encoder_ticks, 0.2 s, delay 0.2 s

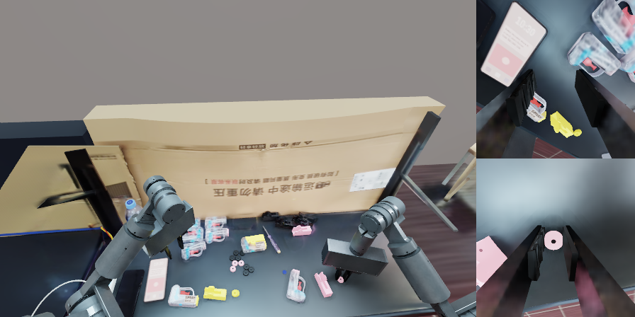R joints 120 -63 -105 -98 29 123 46, 430 -357 14, 0 0 -100, -22 -97 0, 18. L joints 51 100 -60 -87 -9 130 -99, 474 208 101, 0 0 -100, 74 -67 1, 40. Torso joints 34. Base. Camera 57 1 806, 80 0 -61, 0 -100 1
3410,1335,853,929,2375,3450,2574,18,2624,3180,1368,1063,1945,3527,917,40,34,0,0,2048

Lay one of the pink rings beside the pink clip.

3410,1335,853,929,2375,3450,2574,29,2624,3180,1368,1063,1945,3527,917,39,34,0,0,2048
